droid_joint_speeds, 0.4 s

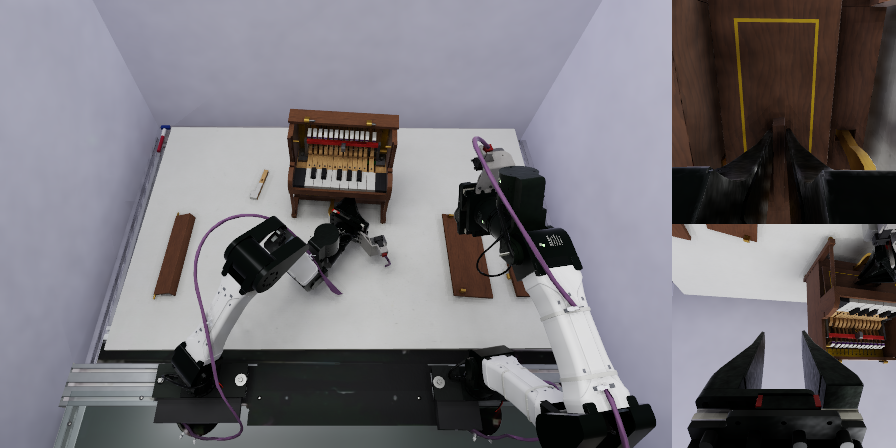R joints 9 58 65 -43 -2 0, 288 -252 276, 80 15 -59, -18 98 0, 36. L joints -45 137 59 78 -11 90, 449 -31 81, 84 -55 1, 1 0 -100, 8. Camera -159 19 971, 51 -1 -86, 1 -100 1

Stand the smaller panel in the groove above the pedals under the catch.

[0.00, 0.00, 0.00, 0.00, 0.00, 0.00, 0.61, 0.03, 0.03, -0.02, 0.08, 0.09, 0.03, 1.00]
